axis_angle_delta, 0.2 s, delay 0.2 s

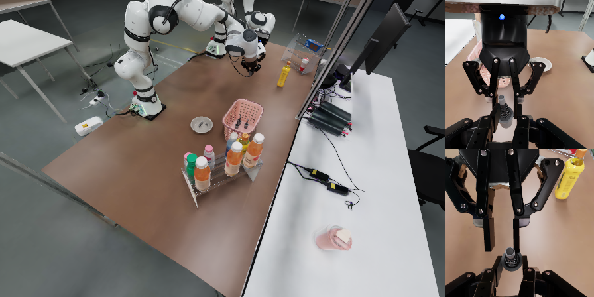R 531 -24 248, -3 57 -82, 100 7 1, 32. L 521 3 285, 4 -83 -56, -100 -7 2, 28. Camera 844 -1156 876, -22 55 -81, 88 46 7

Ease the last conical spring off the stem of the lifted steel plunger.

right position: 0.1 0.0 0.1; gripper: 0.0
left position: 1.1 -1.2 -0.6; rotation: -0.05 -0.71 0.71 0.7; gripper: 2.8
